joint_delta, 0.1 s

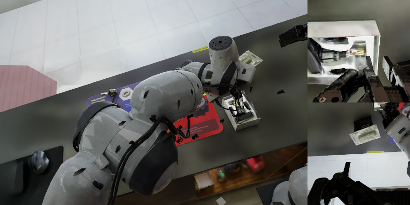R joints -6 -63 -6 -159 0 126 -10, 350 -391 413, 49 1 -87, 2 100 2, 88. L joints -55 49 2 -83 -17 142 46, 440 -305 57, 0 -25 -97, 100 2 -1, 24. Camera 0 0 876, 54 4 -84, -23 -95 -19

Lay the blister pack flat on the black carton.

L502464501475503489501504
